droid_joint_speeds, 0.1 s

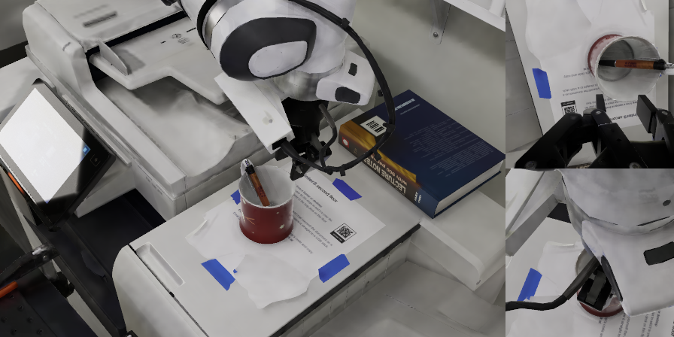R joints -6 18 -4 -127 12 145 -6, 542 -81 158, 1 10 -99, 26 96 10, 39. Camera 26 -515 832, 50 49 -71, 70 -71 0

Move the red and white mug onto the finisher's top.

[-0.02, 0.01, 0.02, 0.01, 0.02, 0.01, -0.07, 0.55]
